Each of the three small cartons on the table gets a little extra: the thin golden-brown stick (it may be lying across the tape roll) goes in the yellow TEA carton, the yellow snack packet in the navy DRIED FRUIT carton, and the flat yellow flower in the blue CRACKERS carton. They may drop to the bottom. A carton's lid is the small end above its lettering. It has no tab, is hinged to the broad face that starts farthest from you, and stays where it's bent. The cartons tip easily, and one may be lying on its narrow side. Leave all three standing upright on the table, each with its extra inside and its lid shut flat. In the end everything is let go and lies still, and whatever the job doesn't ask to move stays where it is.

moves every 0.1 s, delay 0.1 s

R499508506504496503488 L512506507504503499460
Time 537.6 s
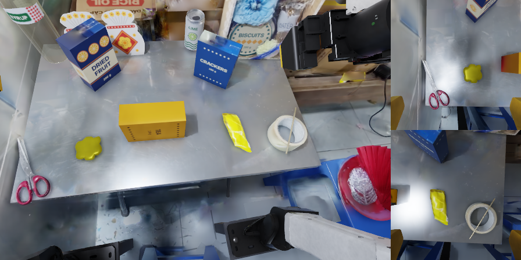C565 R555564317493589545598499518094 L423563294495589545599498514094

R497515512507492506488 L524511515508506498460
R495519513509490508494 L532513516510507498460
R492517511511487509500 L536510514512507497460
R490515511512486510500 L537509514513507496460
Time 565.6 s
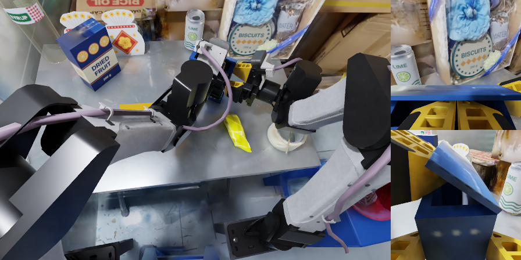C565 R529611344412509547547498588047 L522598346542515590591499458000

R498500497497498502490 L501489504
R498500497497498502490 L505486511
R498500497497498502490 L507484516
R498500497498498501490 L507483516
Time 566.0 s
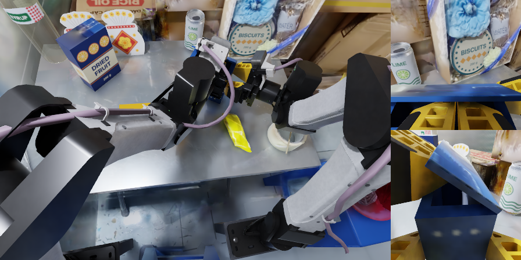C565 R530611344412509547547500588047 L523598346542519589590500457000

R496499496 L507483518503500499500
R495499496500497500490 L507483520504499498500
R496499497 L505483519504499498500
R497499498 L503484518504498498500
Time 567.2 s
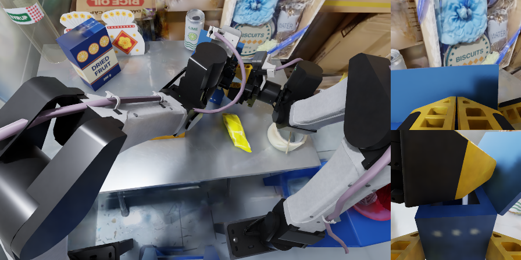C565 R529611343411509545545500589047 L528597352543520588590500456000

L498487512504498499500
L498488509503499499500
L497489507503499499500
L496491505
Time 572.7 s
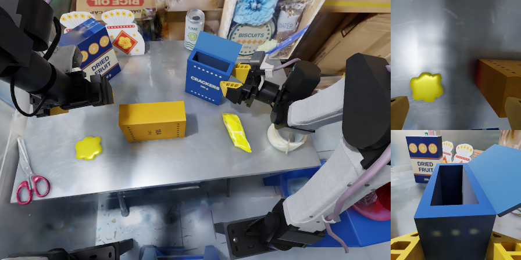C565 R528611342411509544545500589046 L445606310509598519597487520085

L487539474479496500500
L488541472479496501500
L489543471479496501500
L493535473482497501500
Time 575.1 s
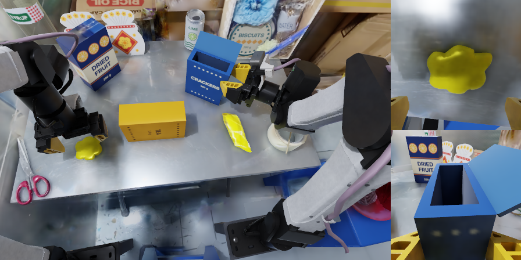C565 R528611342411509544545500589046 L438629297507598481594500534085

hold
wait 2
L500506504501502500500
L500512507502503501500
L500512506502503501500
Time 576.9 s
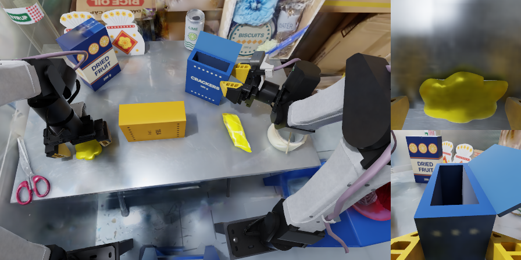C565 R528611342411509544545500589046 L437638297506598481594500534085

L501503503501503500495
L501503503501503500490
L501503503501503500490
L501503503501503500490
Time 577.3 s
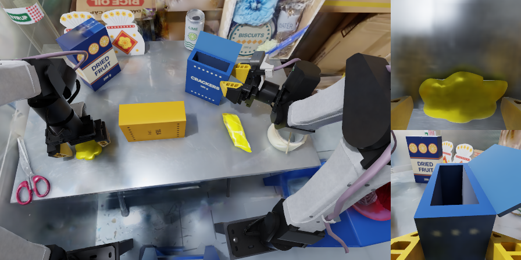C565 R528611342411509544545500589046 L437638297506598481594500534073

L501503503501503500490
L501503503501503500490
L501503503501502500490
L501503503501502500495
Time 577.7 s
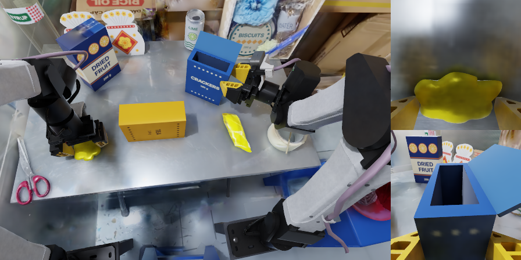C565 R528611342411509544545500589046 L437638297506598481594500534066

L501503502501502500495
L501503502501502500495
L501503502501502500505
L501503502
L501503502
L501503502
L501503502
L501503502
L501503502
L501495502
L501487502
L501475503
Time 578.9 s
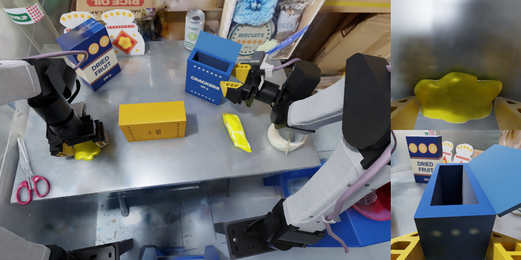C565 R528611342411509544545500589046 L437638297506598481594500534066

L501462505502502500500
L507447519514505500500
L514436529525508500500
L522430531531510500500
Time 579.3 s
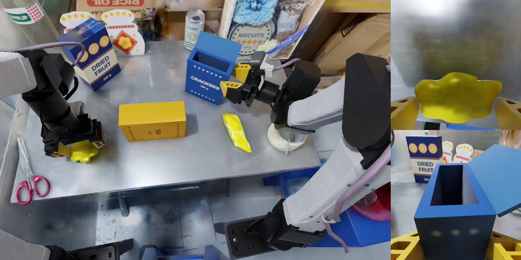C565 R528611342411509544545500589046 L439628297505598483595500530066

L525430530531510499500
L529437528529510498500
L531441527529509498500
L536446529530509498500
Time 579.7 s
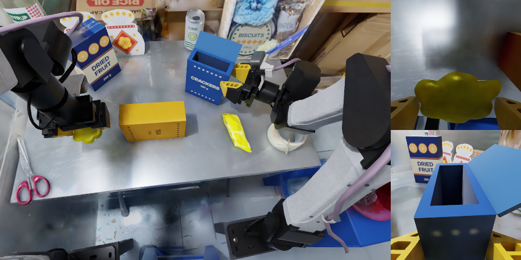C565 R528611342411509544545500589046 L448612303505599509598494518066

L539447529530508497500
L540455527527506497500
L538461525525505498500
L530468519521503498500
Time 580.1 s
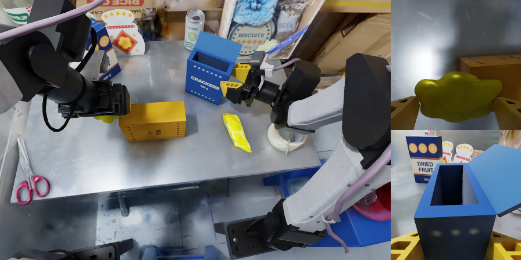C565 R528611342411509544545500589046 L462602313509593535599489504066

L529473517519503498500
L530477516519503498500
L529480514517503499500
L530482513517503499500
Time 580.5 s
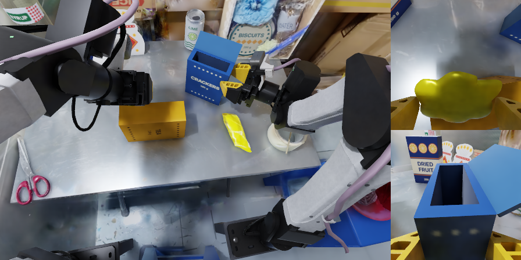C565 R528611342411509544545500589046 L473597320513584552599488494066

L531483516518503499500
L529485515517503499500
L529489516516503499500
L530492518515503500500
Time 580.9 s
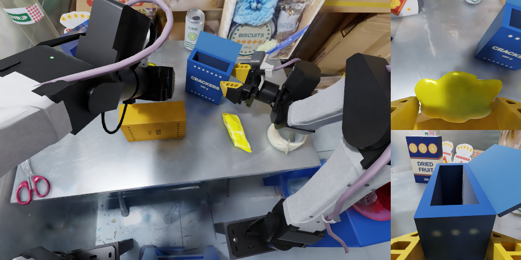C565 R528611342411509544545500589046 L485592326519571568598487486066

L529495516513503501500
L530495516514504501500
L531492519516505501500
L528493517515505502500
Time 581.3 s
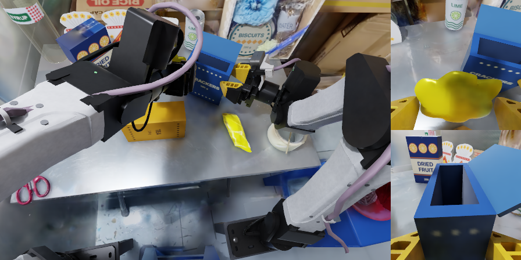C565 R528611342411509544545500589046 L497590333524557578597488479066

L528493516515505503500
L528492517515505503500
L527492516514505503500
L517493510510504504500
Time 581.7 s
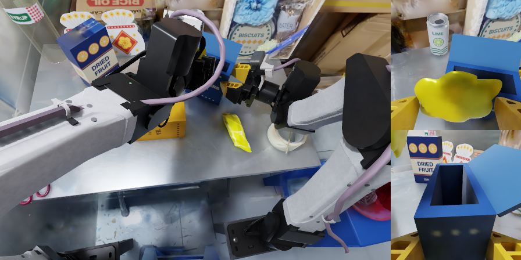C565 R528611342411509544545500589046 L507590339528545585596492473066

L515488509509503503500
L515482510510503501500
L517482511511503500500
L516481511510503500500
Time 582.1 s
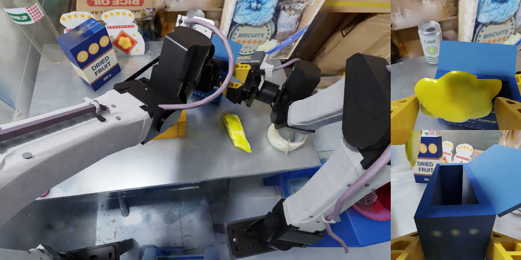C565 R528611342411509544545500589046 L511591341529539587595496470066

L514479509509503500500
L513477509509503499500
L514474509509503498500
L514474509509503498500
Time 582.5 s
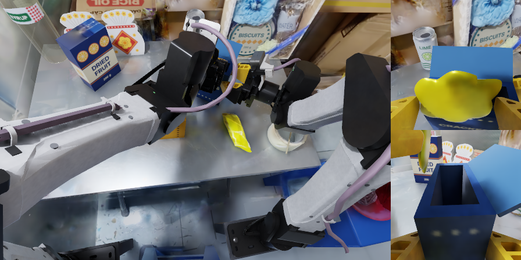C565 R528611342411509544545500589046 L513592343531536588595499468066

L514475509509503498500
L512476507508502499500
L510477505506502499500
L508476505505502498500
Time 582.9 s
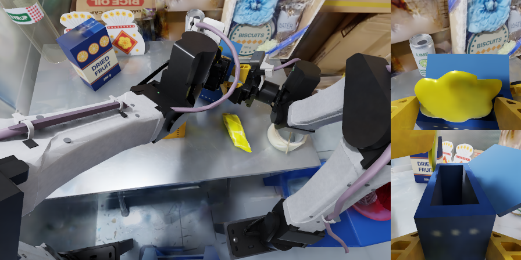C565 R528611342411509544545500589046 L515591344532533589594501466066

L507476505505501498500
L507477505505501498500
L506478504505501498500
L505483503504501498500
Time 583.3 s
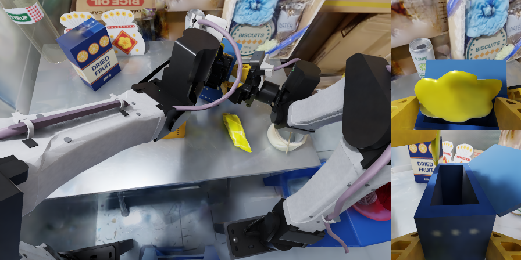C565 R528611342411509544545500589046 L516588345532530590594501466066

L503489501
L502493500
L502494500
L501496500
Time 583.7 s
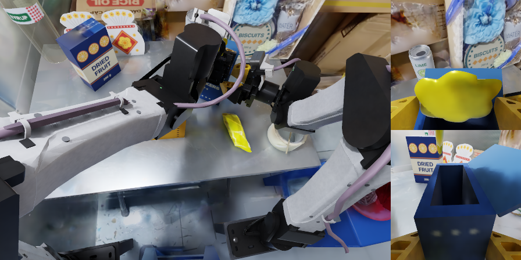C565 R528611342411509544545500589046 L517586345533529590594501465066

L500496500
L500498500
L500498500
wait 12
L505502505499499501500
L511506511
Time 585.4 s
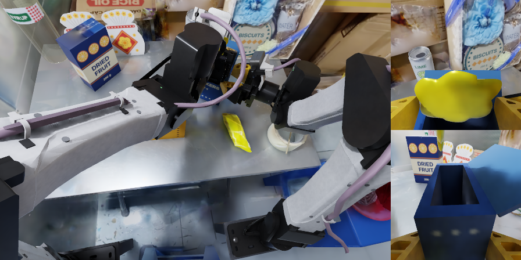C565 R528611342411509544545500589046 L517585346533528590594500465066

L510516509
L505535504496499504500
L501544500495499504500
L498545497496498504500
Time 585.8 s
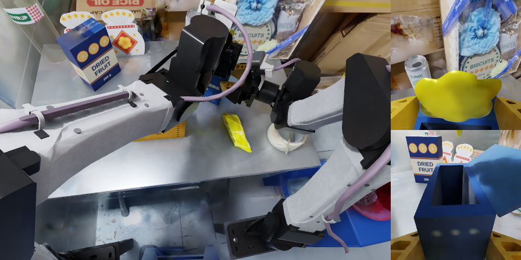C565 R528611342411509544545500589046 L520583349534524591594499465066

L497543495495498505500
L496543495493499506500
L496538495493499506514
L496534496494499505514
